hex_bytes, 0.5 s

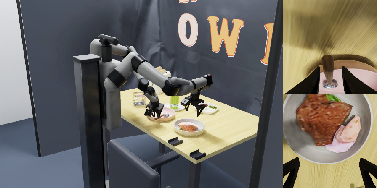R 321 722 1647, -5 100 6, -66 -8 75, 89. L 100 787 1728, 13 97 23, -86 0 51, 33. Base. Camera 843, 0 34 94, 100 0 0

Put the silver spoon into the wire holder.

80080080080080080003582E7E18AC80B8037FBFFF800800800
